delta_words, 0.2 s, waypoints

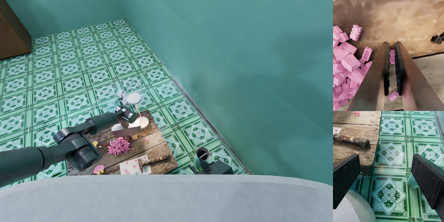R 147 825 267, -37 68 64, 86 0 50, 59. L -245 971 485, 0 100 -1, 97 0 23, 5. Base. Camera 984, -1 80 60, 100 1 0

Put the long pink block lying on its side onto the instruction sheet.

R right 0 tipaway 0 close 2 L close 4 B500500500
